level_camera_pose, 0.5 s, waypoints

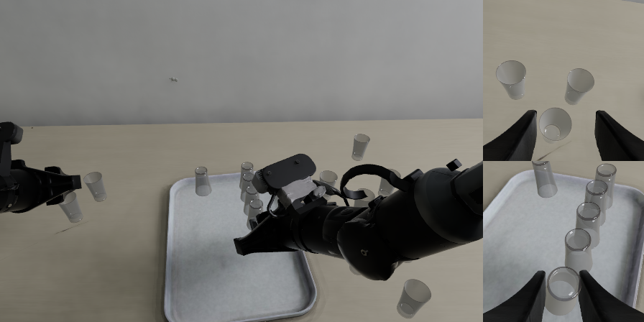R 30 398 342, -44 64 63, 86 11 49, 25. L -313 362 394, 7 63 77, 99 -13 2, 44. Camera 462, -1 63 78, 100 2 0
R507600335456564563586511549025 L422590349507563577599487502044

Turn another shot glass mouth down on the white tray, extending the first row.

R507600337460565564582495556022 L421594349501566575600501498045
